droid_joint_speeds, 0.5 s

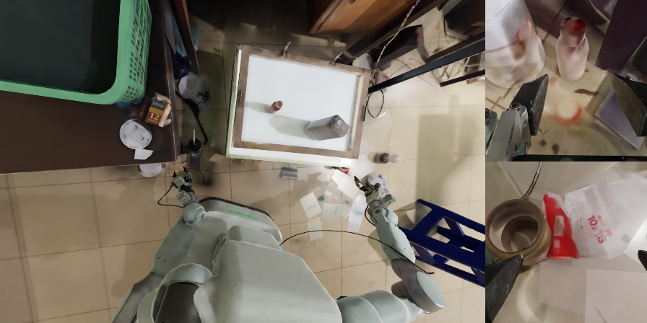R joints -17 18 -69 52 101 -4 -15, 451 -695 156, 57 -9 -82, -17 -99 0, 100. L joints 115 -70 -26 -111 -49 -9 -47, 161 419 129, 47 55 -70, 76 -65 0, 56. Camera 344 249 1089, -3 -17 -99, 32 -94 15

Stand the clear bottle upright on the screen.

[0.00, 0.00, 0.00, 0.00, 0.00, 0.00, 0.00, 0.00, -0.10, 0.01, -0.02, 0.12, -0.04, 0.02, 0.04, 0.45]
